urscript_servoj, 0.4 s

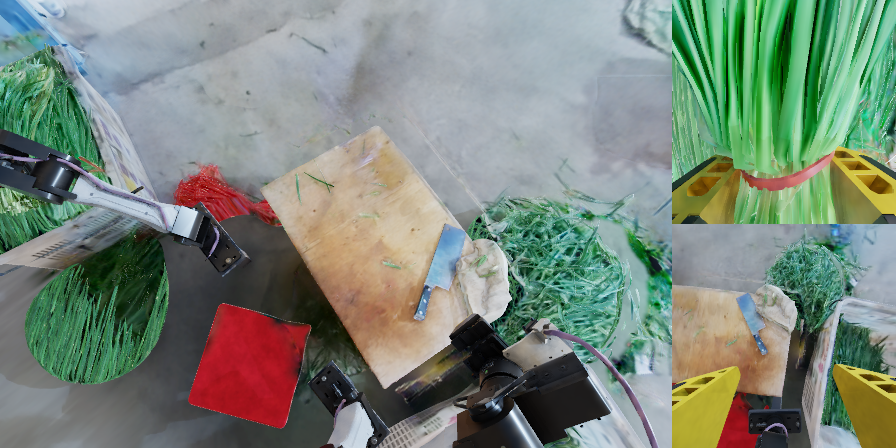R joints -12 76 98 -82 -5 -11, 276 -325 311, 51 -2 -86, 0 -100 3, 94. L joints 126 135 117 -55 16 43, -271 736 61, 6 40 -91, 99 -17 -1, 53. Camera 105 -113 898, 19 21 -96, 75 -66 0
servoj([-0.2117, 1.3284, 1.7143, -1.4340, -0.0878, -0.1994]) # right
rq_move(0) # right
servoj([2.1956, 2.3584, 2.0493, -0.9570, 0.2856, 0.7537]) # left
rq_move(113) # left

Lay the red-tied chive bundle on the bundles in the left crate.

servoj([2.1933, 2.3550, 1.9892, -0.8739, 0.3609, 0.7651]) # left
rq_move(218) # left
